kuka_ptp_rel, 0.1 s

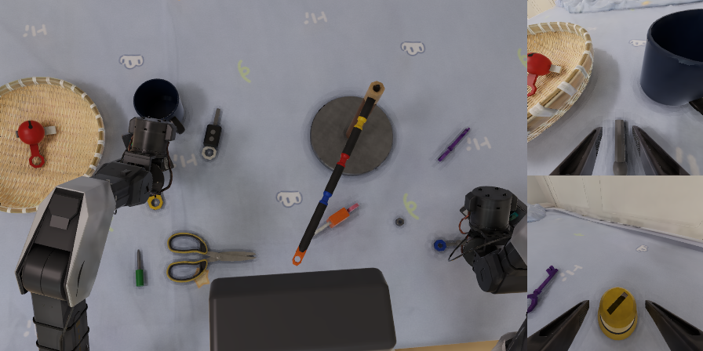R joints -2 105 -13 -54 -33 39, 295 -432 50, 45 -56 -70, -78 -63 0, 71. L joints -17 121 -75 4 29 -28, 454 261 36, 45 28 -85, 32 -94 -14, 37. Camera 168 32 1002, 23 -2 -97, -8 -100 0

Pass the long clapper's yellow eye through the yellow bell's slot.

R: PTP_REL {A1 -0.27, A2 0.86, A3 -0.04, A4 -0.89, A5 0.21, A6 -0.18}
L: PTP_REL {A1 0.17, A2 0.37, A3 -0.09, A4 -0.38, A5 -0.09, A6 0.14}
L: GRIP(36.0)
